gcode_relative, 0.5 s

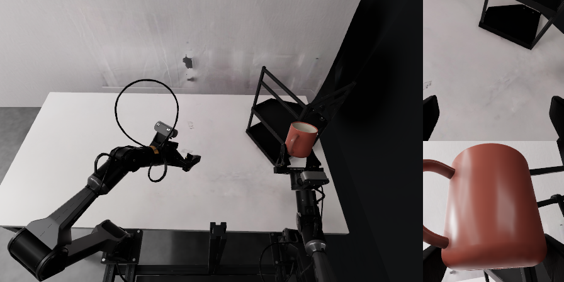R 241 -284 303, 95 3 32, 9 -98 -19, 83. L 237 75 279, 50 -61 -61, -61 -75 25, 100. Camera -181 -2 951, 57 -1 -82, 1 -100 2

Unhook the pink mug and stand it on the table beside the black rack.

T1 G91 G1 X9.0 Y50.3 Z-12.8 A-9.4 B1.6 C8.3 S42.1
T2 G91 G1 X19.5 Y-63.3 Z29.6 A-4.4 B5.5 C-6.3 S99.8
